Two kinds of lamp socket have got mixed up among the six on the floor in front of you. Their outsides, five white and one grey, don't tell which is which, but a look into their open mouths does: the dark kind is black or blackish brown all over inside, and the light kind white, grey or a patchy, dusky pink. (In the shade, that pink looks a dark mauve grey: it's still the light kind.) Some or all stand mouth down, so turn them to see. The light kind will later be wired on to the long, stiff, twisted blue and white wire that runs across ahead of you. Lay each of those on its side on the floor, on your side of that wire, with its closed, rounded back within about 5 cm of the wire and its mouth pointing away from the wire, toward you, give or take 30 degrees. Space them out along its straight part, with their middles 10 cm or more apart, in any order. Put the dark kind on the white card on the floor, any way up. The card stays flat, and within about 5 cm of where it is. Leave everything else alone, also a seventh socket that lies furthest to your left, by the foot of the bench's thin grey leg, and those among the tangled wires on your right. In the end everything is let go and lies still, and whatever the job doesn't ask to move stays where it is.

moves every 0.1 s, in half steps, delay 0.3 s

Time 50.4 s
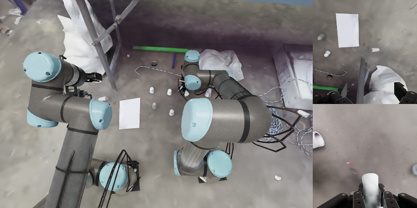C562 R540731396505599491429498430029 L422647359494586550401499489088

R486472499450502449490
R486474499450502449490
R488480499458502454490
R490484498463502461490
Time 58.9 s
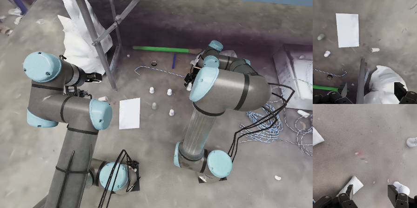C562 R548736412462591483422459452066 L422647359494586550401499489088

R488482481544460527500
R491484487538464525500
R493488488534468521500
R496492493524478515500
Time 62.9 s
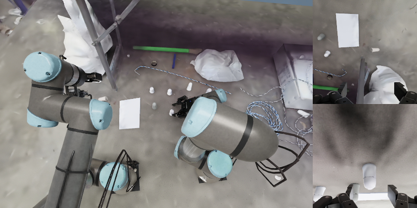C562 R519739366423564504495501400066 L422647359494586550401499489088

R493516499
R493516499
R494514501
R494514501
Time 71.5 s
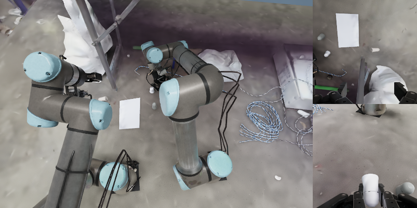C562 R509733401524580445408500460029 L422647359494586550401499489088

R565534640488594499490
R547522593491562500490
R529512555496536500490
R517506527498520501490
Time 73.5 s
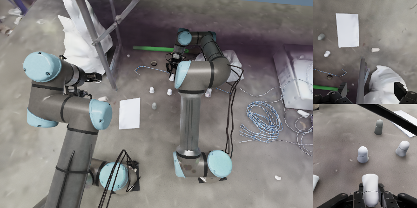C562 R522742432479576439405500533029 L422647359494586550401499489088

R499516498
R499514498
R499512498
R499512498
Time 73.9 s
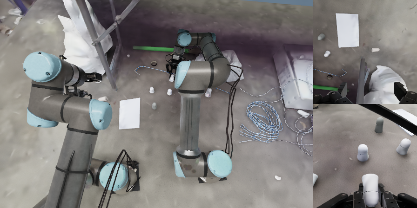C562 R522744432479576439405500533029 L422647359494586550401499489088

R499512498
R499512498
R499510498
R499510498
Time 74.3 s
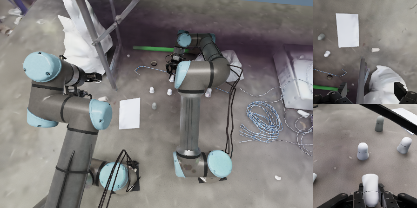C562 R522745432479576439405500533029 L422647359494586550401499489088

R499510498
R499510498
R499510498
R499510498
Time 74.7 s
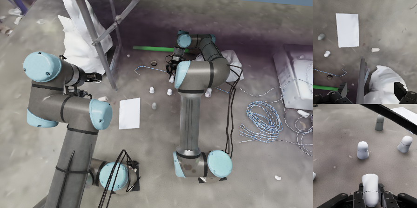C562 R522746432479576439405500533029 L422647359494586550401499489088

R499510498
R499508498
R499506498
R499504498
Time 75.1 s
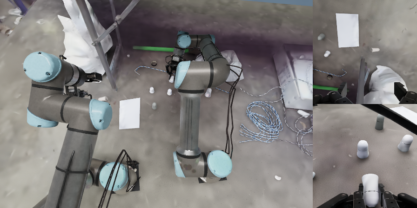C562 R522747432479576439405500533029 L422647359494586550401499489088

R499502498
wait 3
R497500499500500500538
R498500501500500500538
R498500501500500500538
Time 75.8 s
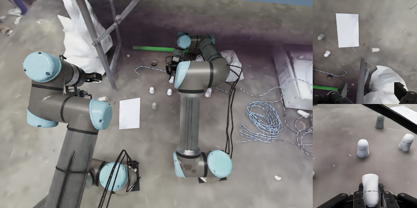C562 R521748432479576439405500532029 L422647359494586550401499489088

R500498500500500500538
R500494500504498500533
R501490502507496501515
R500480500522490502500
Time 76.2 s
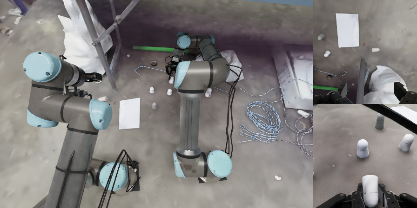C562 R521748431479576439405500532051 L422647359494586550401499489088

R501466497534484505500
R500460491547478507500
R499454485554476508500
R499454478558474510500
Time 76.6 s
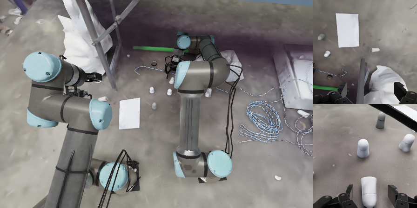C562 R521747431480579442405498530066 L422647359494586550401499489088

R498454471559472509500
R497456468559472509500
R496458463561470508500
R496460462561470508500
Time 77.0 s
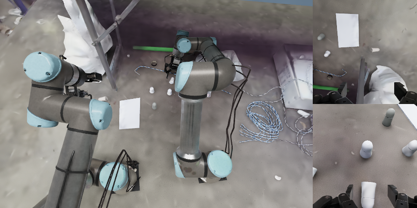C562 R521742430482589459402489519066 L422647359494586550401499489088

R496460462562470510500
R496462459562470510500
R495462460560470511500
R496462459560472511500
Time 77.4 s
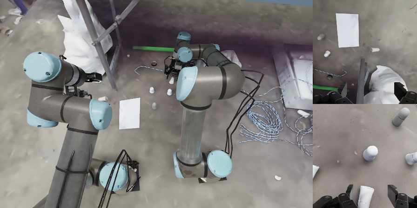C562 R521738425482596480402482503066 L422647359494586550401499489088

R496462459561472508500
R496462459561472508500
R496462459561472508500
R495462457562472510500
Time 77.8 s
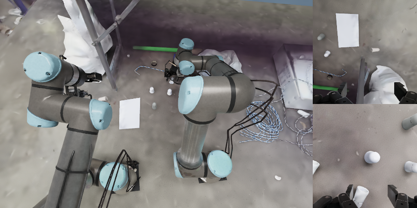C562 R520734421478598502403479486066 L422647359494586550401499489088

R497462456562472510500
R497462456562470510500
R497462456562470510500
R495462457561470508500
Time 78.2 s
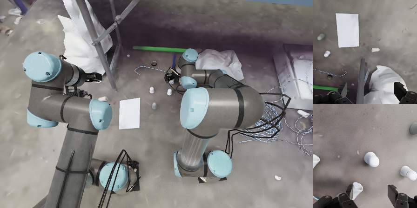C562 R519730416473593524407481469066 L422647359494586550401499489088

R494462455561472508500
R494464458561472508500
R495464460561472508500
R497470468554474508500
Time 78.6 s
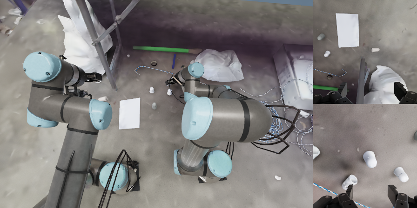C562 R518726411465584542412487454066 L422647359494586550401499489088

R498476474547478507500
R500482482532484505500
R501490488520490503500
R502494495510496502500
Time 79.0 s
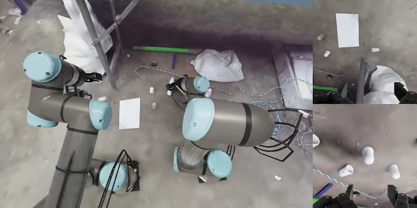C562 R518722406457570557418496442066 L422647359494586550401499489088

hold
hold
hold
hold
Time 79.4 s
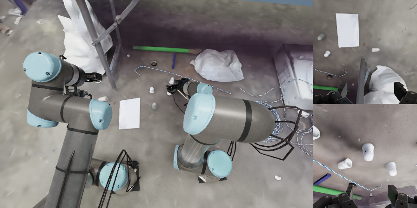C562 R518721405453565560421500439066 L422647359494586550401499489088

hold
R498512501
R497524504
R496536505
